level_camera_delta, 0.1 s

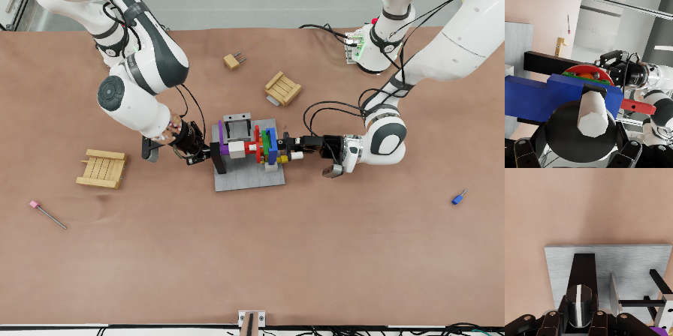R -161 761 333, 34 94 4, -11 0 99, 27. L 88 762 360, -100 -4 7, 2 -98 -22, 76. Camera 932, -2 94 34, 100 2 0

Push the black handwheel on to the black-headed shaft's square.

R500500500500500500473 L500500500500500500465
